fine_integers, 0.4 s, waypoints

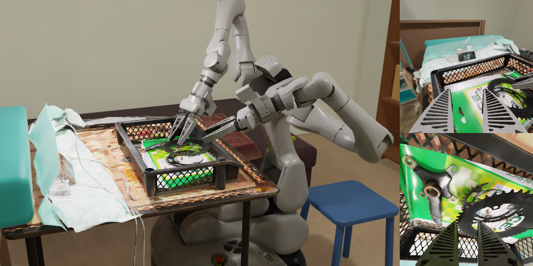R 382 -3 74, 58 21 -79, -34 94 0, 44. L 351 258 178, 80 -38 -46, -43 -90 0, 68. Camera 879 1625 720, -32 -88 -34, -94 34 0
38182,-325,7375,-4348,24447,1492,4419,35130,25764,17801,24503,-5494,14814,6840

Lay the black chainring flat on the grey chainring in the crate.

38135,-331,4796,-4364,24485,1509,3353,35125,25768,17781,24489,-5495,14815,6972
